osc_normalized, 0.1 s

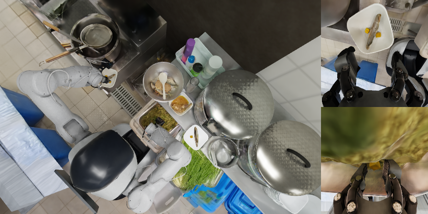R 254 -58 -126, -6 -1 -100, 10 -100 1, 35. L 295 454 123, 19 20 -96, 14 -98 -17, 74. Camera 297 -85 1348, 10 9 -99, 70 -72 1

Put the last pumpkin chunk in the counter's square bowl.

[0.001, 0.001, -0.002, 0.000, 0.000, 0.000, 0.41, 0.000, 0.000, 0.000, 0.000, 0.000, 0.000, -0.24]
